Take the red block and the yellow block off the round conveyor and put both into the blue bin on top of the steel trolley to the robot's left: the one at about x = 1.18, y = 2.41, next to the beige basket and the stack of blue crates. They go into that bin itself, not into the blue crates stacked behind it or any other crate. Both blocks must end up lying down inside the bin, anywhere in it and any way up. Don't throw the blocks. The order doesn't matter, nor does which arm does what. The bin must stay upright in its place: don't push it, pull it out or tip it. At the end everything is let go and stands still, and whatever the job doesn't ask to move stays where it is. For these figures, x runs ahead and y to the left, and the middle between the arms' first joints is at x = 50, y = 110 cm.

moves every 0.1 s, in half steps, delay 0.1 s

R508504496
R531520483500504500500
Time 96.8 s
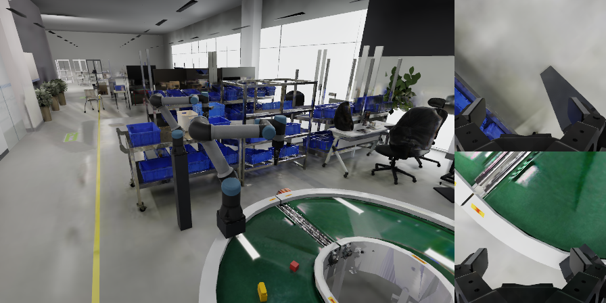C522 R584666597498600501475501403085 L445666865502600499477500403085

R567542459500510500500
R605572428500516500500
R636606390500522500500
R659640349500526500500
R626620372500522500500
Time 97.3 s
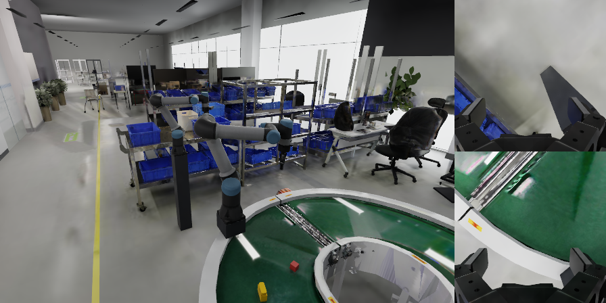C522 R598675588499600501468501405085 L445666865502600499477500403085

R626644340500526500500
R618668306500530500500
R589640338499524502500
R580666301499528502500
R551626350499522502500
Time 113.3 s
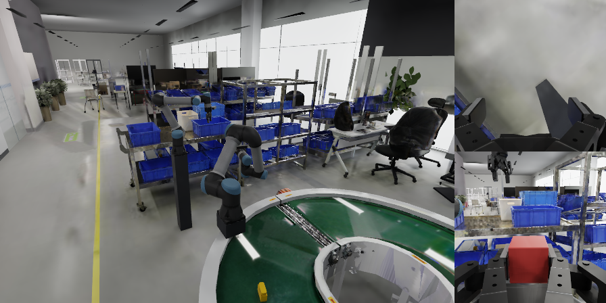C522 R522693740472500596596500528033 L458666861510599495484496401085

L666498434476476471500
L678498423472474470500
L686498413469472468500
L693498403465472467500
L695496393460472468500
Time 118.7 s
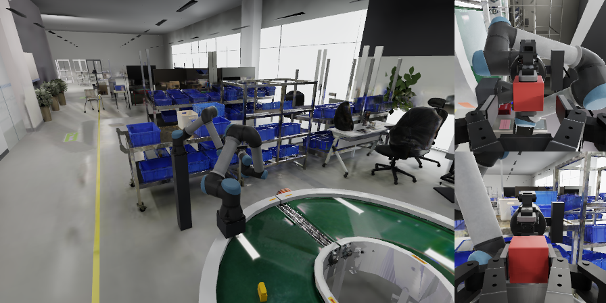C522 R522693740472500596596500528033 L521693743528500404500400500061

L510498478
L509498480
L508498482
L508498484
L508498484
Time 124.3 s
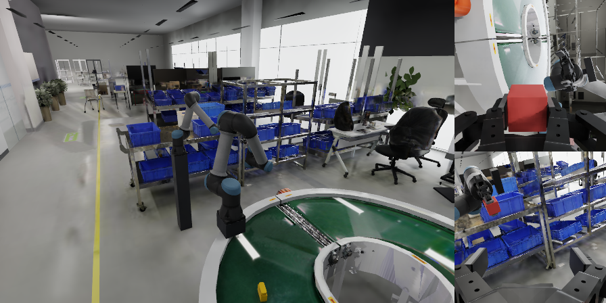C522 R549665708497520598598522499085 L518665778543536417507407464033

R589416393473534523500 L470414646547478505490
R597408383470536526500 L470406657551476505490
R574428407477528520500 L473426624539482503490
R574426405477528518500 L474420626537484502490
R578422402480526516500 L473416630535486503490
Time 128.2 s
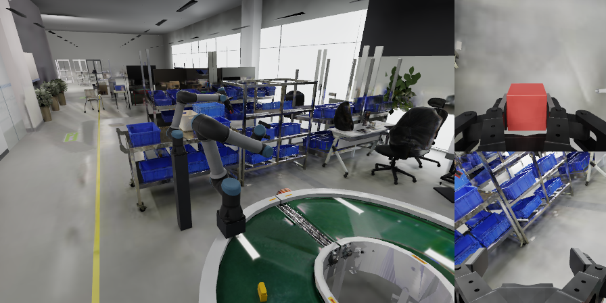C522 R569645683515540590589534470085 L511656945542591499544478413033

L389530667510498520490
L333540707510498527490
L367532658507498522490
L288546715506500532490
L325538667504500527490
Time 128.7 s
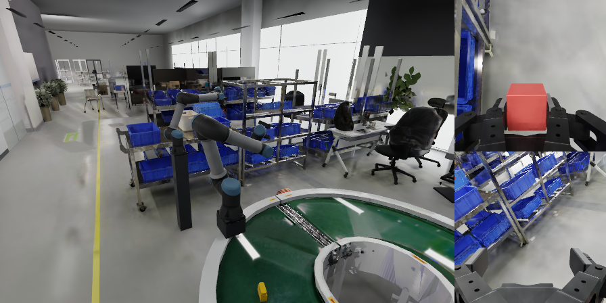C522 R569645683515540590589534470085 L489661975530595505548489413033

L259548699502502532490
L310538649500502525490
L254546666499502529490
L309536621499502523490
L264542629495502526490
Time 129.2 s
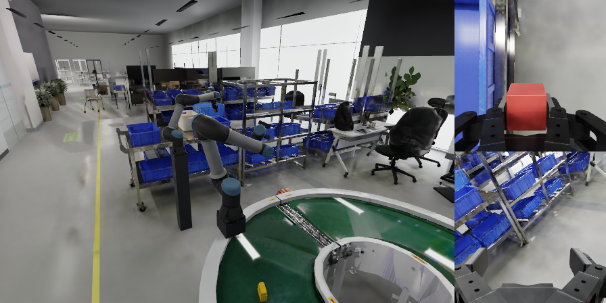C522 R569645683515540590589534470085 L457666999516599506548497412033

L321534593495502520490
L288538595492502523490
L278538588490504522490
L284536577489504520490
L319532559490504516490
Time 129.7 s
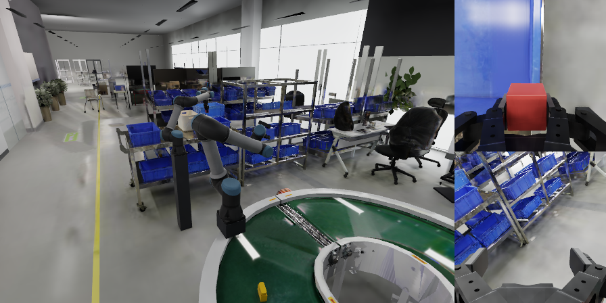C522 R569645683515540590589534470085 L426671999505600503547500412033

L375524538494502511490
L425518521496502507490
L461512510
L482510504
L491508501
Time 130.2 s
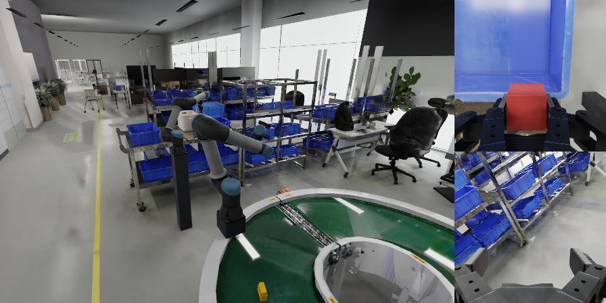C522 R569645683515540590589534470085 L411673999501600501546500411033

L496508501
L497506501
L498504499
hold
hold
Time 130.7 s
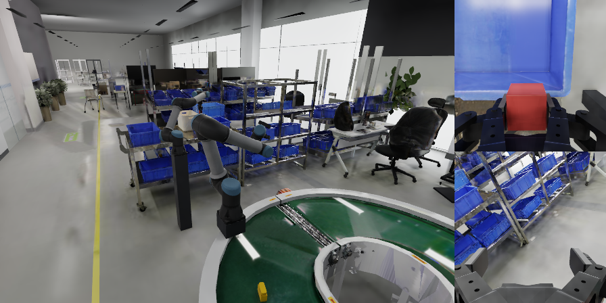C522 R569645683515540590589534470085 L410674999500600500546500411033

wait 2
L512530515
L539610547
L575720584
L571704577
L592788590
L571724564
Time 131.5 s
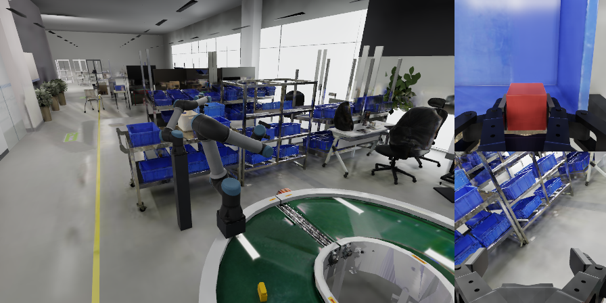C522 R569645683515540590589534470085 L417696999500600499546500411033

L584786564
L564718543
L568748538
L557718526
L543664517
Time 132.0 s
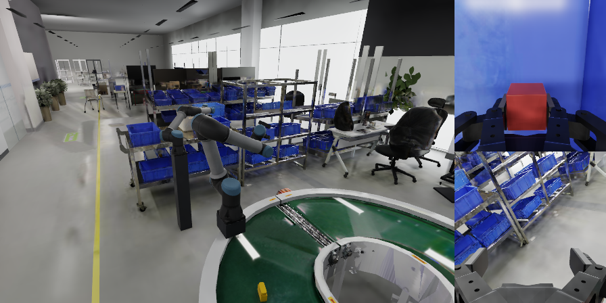C522 R569645683515540590589534470085 L427734999500600499546500411033

L530608510
L520558505
L511528504
L508512503
L506504502
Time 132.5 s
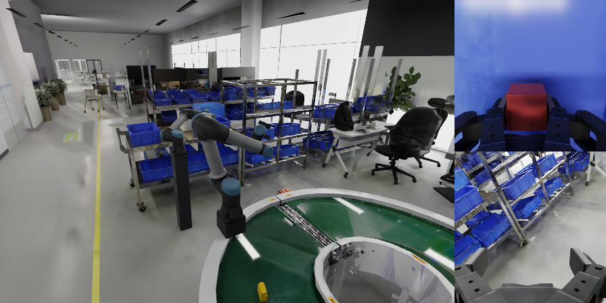C522 R569645683515540590589534470085 L430747999500600499546500411033

L506500502
L504498501
hold
hold
hold
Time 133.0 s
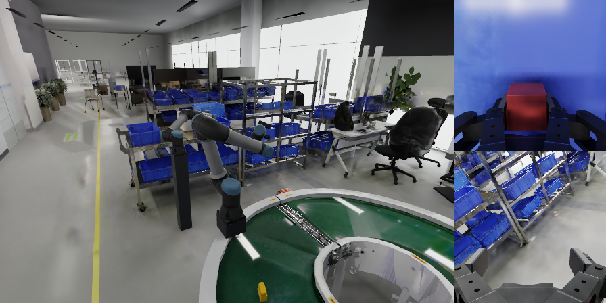C522 R569645683515540590589534470085 L431747999500600500546500411033

hold
L501502498
L501504498
L501506498
L499508497
L499508497
L499510497
L499510497
L499512497
L499514497
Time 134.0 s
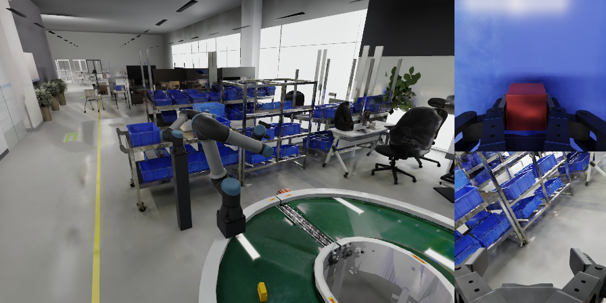C522 R569645683515540590589534470085 L431748999500600500546500411033

L499514497
L499514497
L499514497
L499514497
L497514497
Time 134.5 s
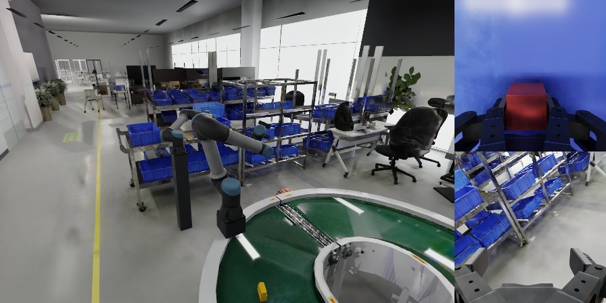C522 R569645683515540590589534470085 L431749999500600500546500411033

L497514497
L497514497
L497514497
L497514497
L497514497
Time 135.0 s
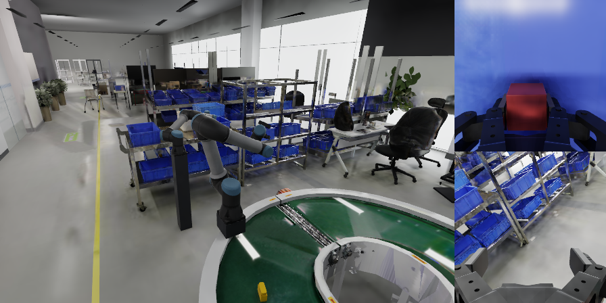C522 R569645683515540590589534470085 L431750999500600500546500411033

L500500500
hold
L500498500
hold
hold
L499502497500500500520
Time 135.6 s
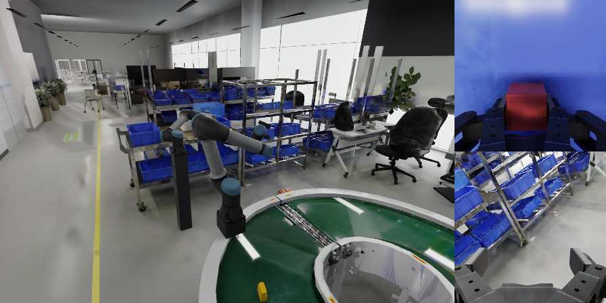C522 R569645683515540590589534470085 L431750999500600500546500411033

L499502497500500500520
L499502497500500500520
L499500497500500500520
L500498500500500500519
hold
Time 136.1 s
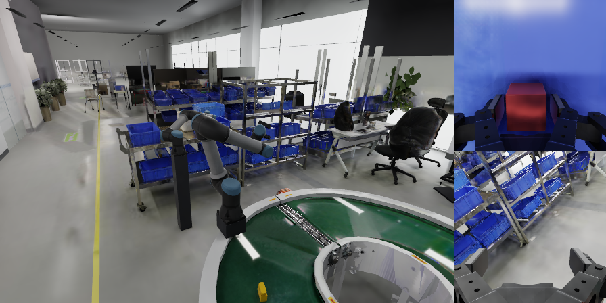C522 R569645683515540590589534470085 L431751999500600500546500411053

L500496500
L500496500
L500496500
L500496500
hold
hold
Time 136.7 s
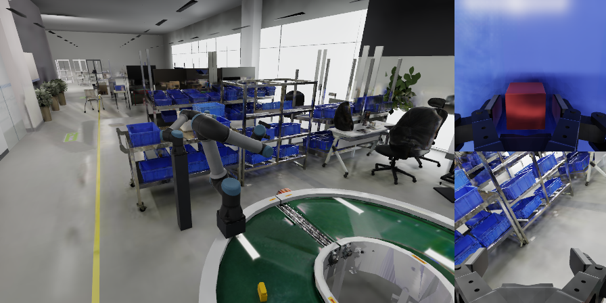C522 R569645683515540590589534470085 L431750999500600500546500411053

hold
L498472499500500500531
L496442499500500500531
L492396497500500500531
L489358496500500500531
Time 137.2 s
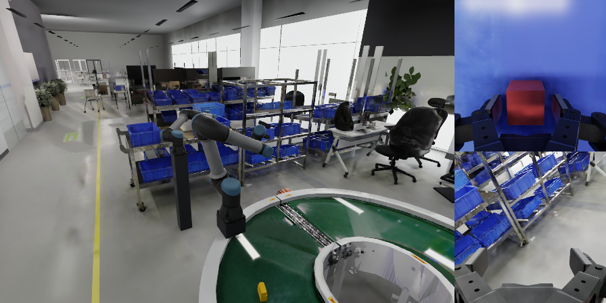C522 R569645683515540590589534470085 L431746999500600500546500411064

L485328493500500500521
L487360496500500500507
L485350493
L492346480
L496332467
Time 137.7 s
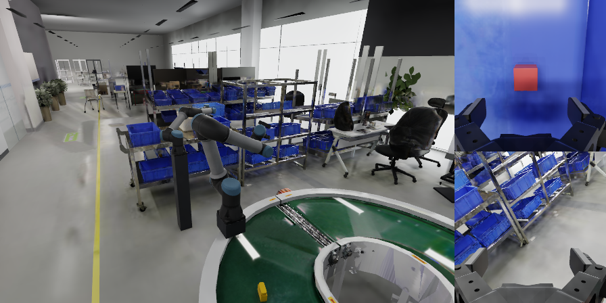C522 R569645683515540590589534470085 L430724999500600500546500411085

L513332437505500491500
L513370443505500491500
L526380422506500483500
L538392401509498473500
L549394379513498462500
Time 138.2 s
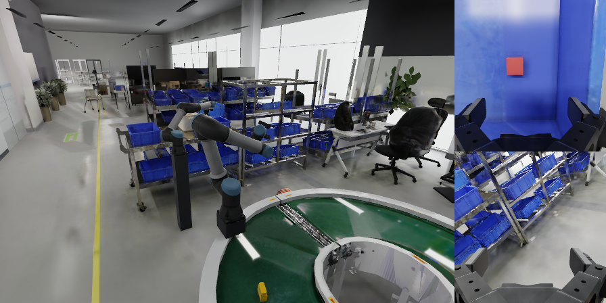C522 R569645683515540590589534470085 L432702999505600502546500411085

L558392361515498455500
L546418389513498462500
L548418383513498460500
L550418378514498458500
L556410365515498455500
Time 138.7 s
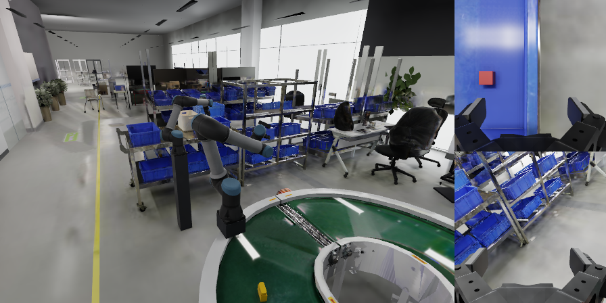C522 R569645683515540590589534470085 L440687999526596510547496412085

L562402354517498451500
L548422383513498460500
L549420381513498460500
L550416378512500458500
L556408365514498452500
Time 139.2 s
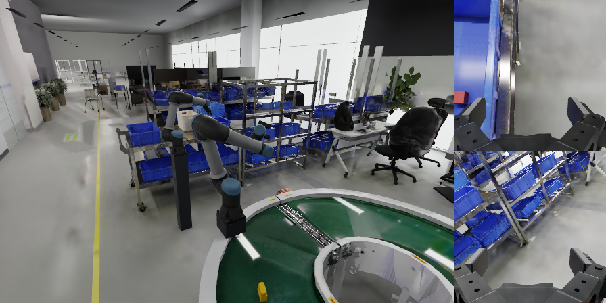C522 R569645683515540590589534470085 L448674992547587517546493412085

L562400354515498448500
L547422385513498460500
L549420381513500460500
L550418378514500458500
L556408365515498455500
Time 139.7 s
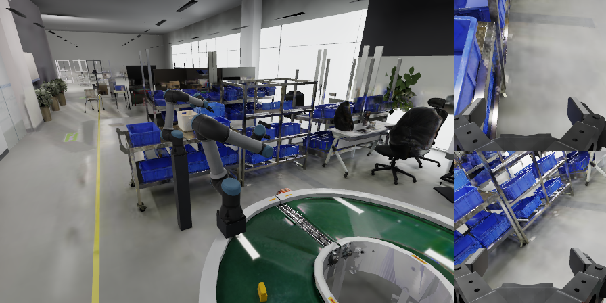C522 R569645683515540590589534470085 L456661973565572524545489411085

L560400354517498451500
L547422385513498460500
L549420381512498460500
L550416378511500461500
L554408366510500463500
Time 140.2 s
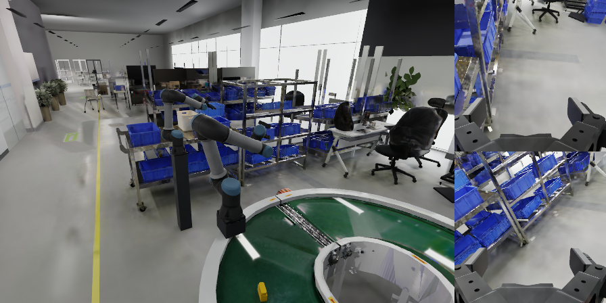C522 R569645683515540590589534470085 L464647954579553530543486411085

L542426394509500473500
L529450425506500483500
L517472457503500491500
L509488480
L505496491
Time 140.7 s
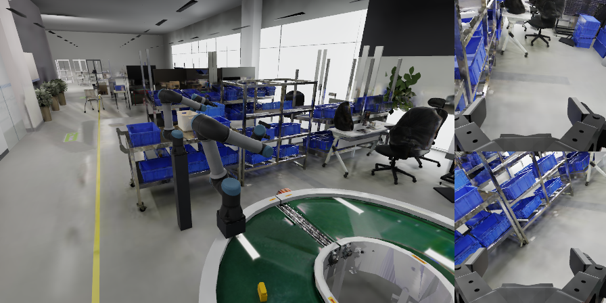C522 R569645683515540590589534470085 L469638941585543531541484410085

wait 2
L499504504
L498504506
L499504504
L499504504
L499502504
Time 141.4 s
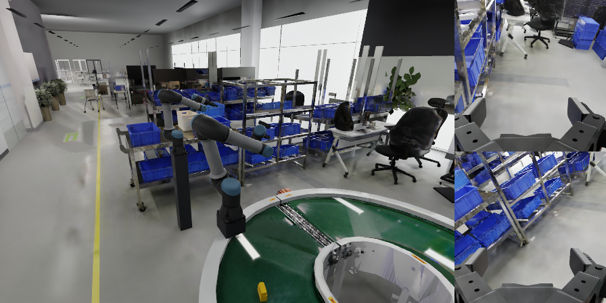C522 R569645683515540590589534470085 L470638940585542532541484410085

hold
hold
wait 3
R508502496499502502500
R532510487497508503500
R568524472494516504500
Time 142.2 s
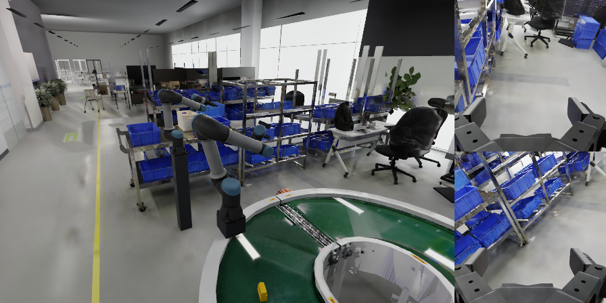C522 R569645683516540590589534469085 L470638941585542531541484410085

R613540452491528508500
R661558424489538509500
R702576389485550512500
R738594350482562517500
R691578372485550514500
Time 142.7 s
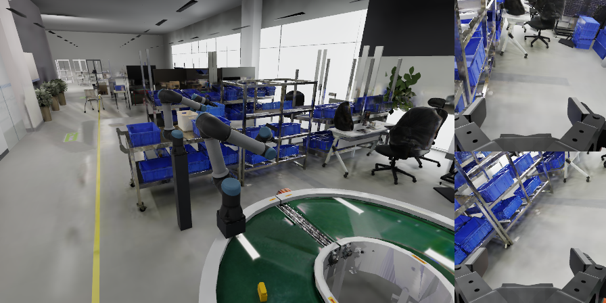C522 R591653673530546584580536452085 L470638941585542531541484410085

R706592335482558517500
R649568373487542513500
R673586326483552518500
R694606270482564521500
R660590303485554518500
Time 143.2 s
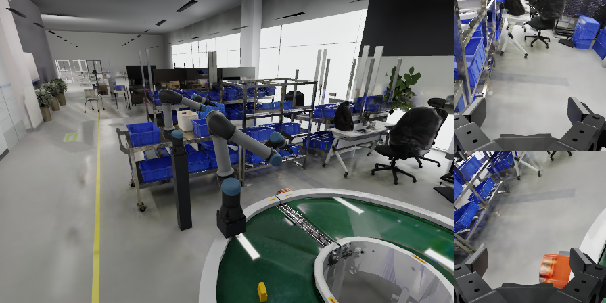C522 R619666650546556569561536429085 L470638941585542531541484410085

R671610243483566524500
R622582303487550519500
R626604239485562525500
R590580296490546518500
R593606225487560525500
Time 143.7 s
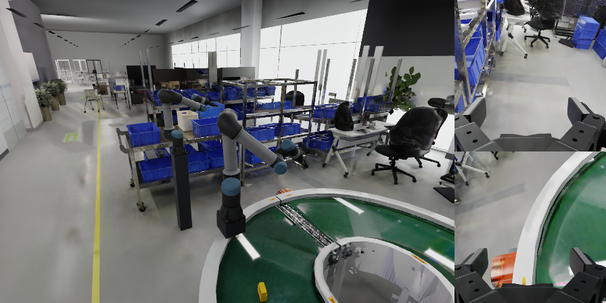C522 R641680615558566548532535412085 L470638941585542531541484410085

R564582285491546520500
R557608213490562528500
R538584276493548521500
R521610205492562529500
R508584270495548521500
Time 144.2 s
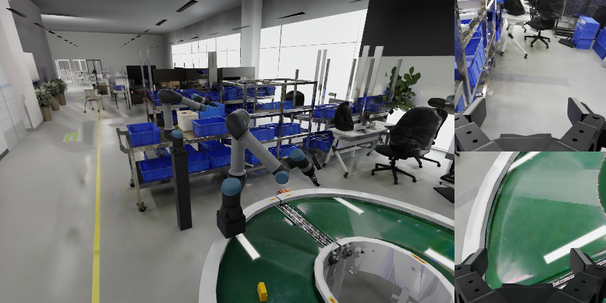C522 R651694578560575527502533406085 L470638941585542531541484410085

R482610205494562530500
R478584271496548524500
R444610211496562530500
R450584278498548525500
R409608226500560532500
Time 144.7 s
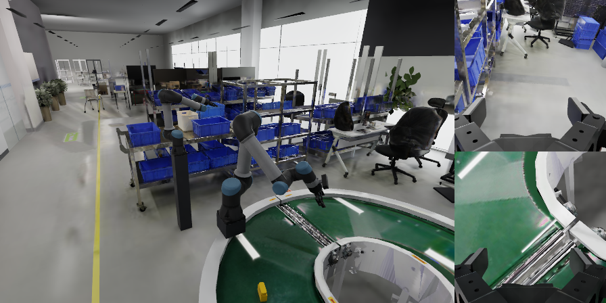C522 R648709538554584509470528409085 L470638941585542531541484410085

R422582292500546525500
R379604246502558530500
R400578308502544524500
R354598271504556531500
R382576329505542523500
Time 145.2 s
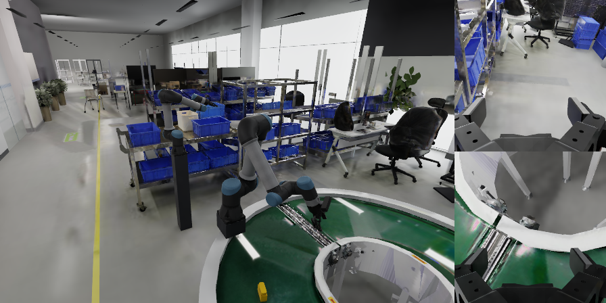C522 R633723504542591496444522420085 L470638941585542531541484410085

R335592301507554530500
R368570352506540521500
R323586330510550527500
R284598326513556530500
R319580361511546525500
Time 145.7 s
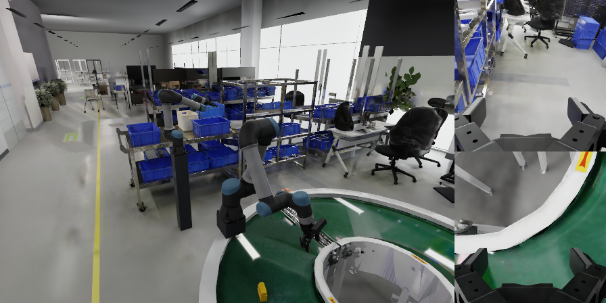C522 R611735477527596490423516438085 L470638941585542531541484410085

R290586366514552528500
R277588380516552529500
R321568410512542521500
R309570421514544522500
R309566435514542520500
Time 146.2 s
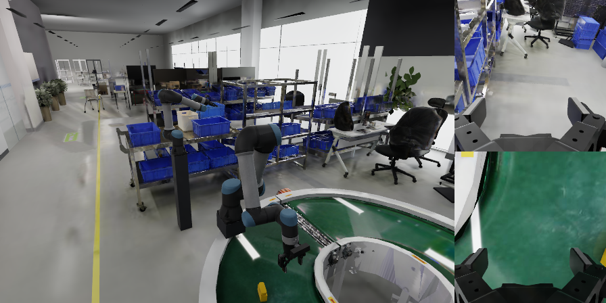C522 R580747459512599492408508461085 L470638941585542531541484410085

R307566445517542518500
R320560458517538518500
R347550472514532513500
R387538483511524510500
R427524492506516506500
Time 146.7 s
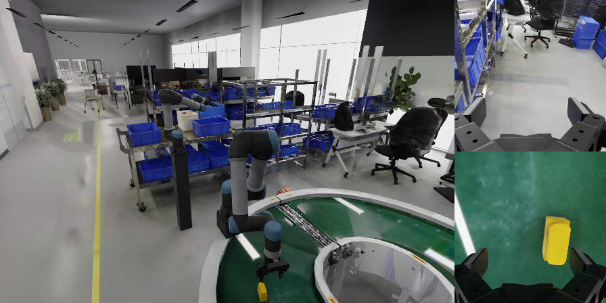C522 R554756451502600498402501480085 L470638941585542531541484410085

R457514496505508504500
R477508499
R487506500
R494504500
R496504501
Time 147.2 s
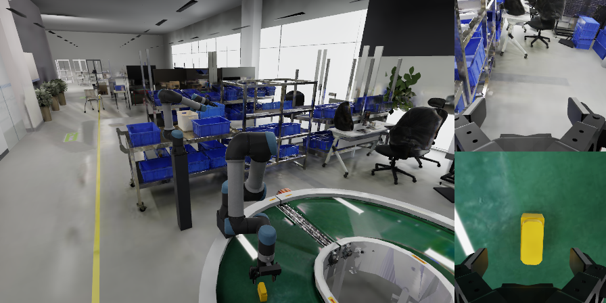C522 R549758451500600500401500483085 L470638941585542531541484410085

hold
hold
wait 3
R501506498500502500471
R501514498498502499471
R501522498498504499471
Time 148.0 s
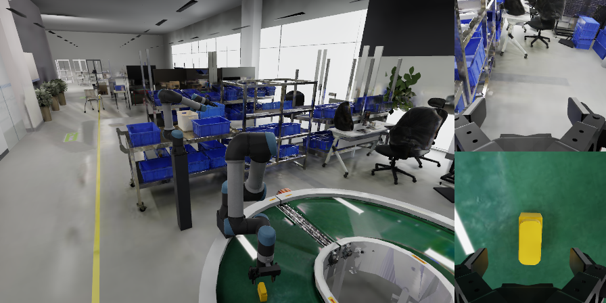C522 R549758451500600501401500483085 L470638941585542531541484410085

R499526497
R498530499500504500479
R498530499500504500494
R499532502
R500532500
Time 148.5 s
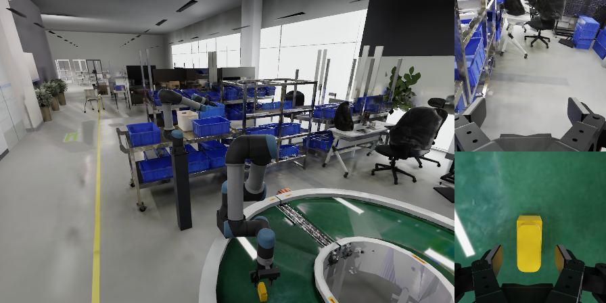C522 R548763451500600500401500485056 L470638941585542531541484410085

R500532500
R500532500
R500530500
R500528500
R501524498
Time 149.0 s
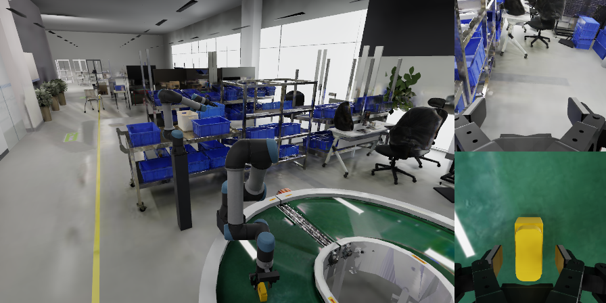C522 R548767451500600500401500485056 L470638941585542531541484410085

R501522498
R501520498
R501518498
R501516498
R501516498
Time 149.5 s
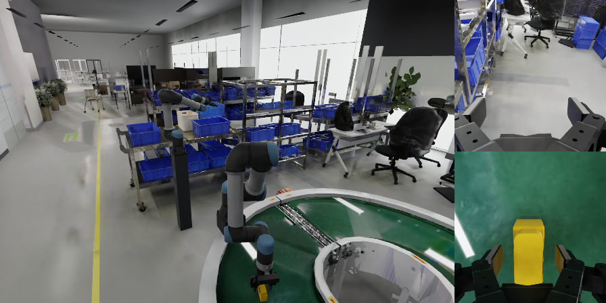C522 R548771451500600500401500485056 L470638941585542531541484410085

R500514500
R500512500
R500510500
R500510500
R501510498
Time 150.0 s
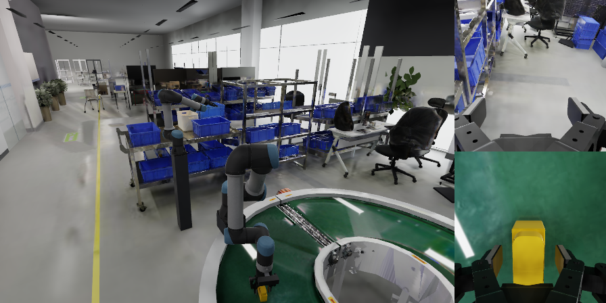C522 R548773451500600500401500485056 L470638941585542531541484410085

R501508498
R501508498
R501508498
R501508498
R500508500
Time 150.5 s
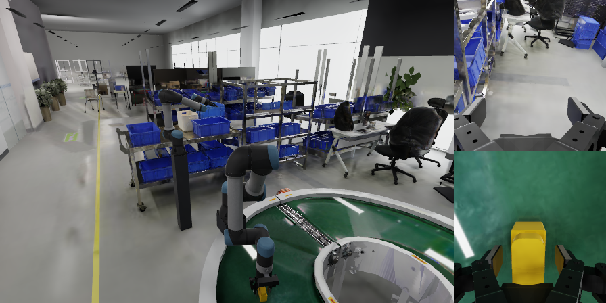C522 R548774451500600500401500485056 L470638941585542531541484410085

R500508500
R500508500
R500506500
R500504500
hold
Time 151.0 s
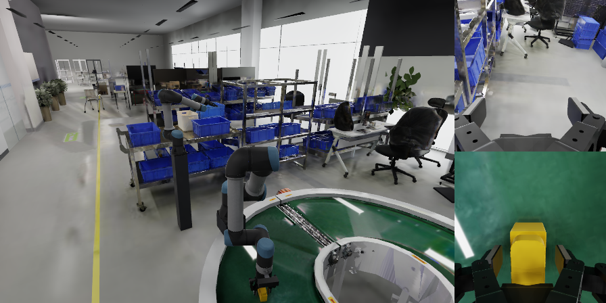C522 R548775451500600500401500485056 L470638941585542531541484410085

R501500498500502500460
R501498498500502500460
R501498498500502500460
hold
R500498500500500500460
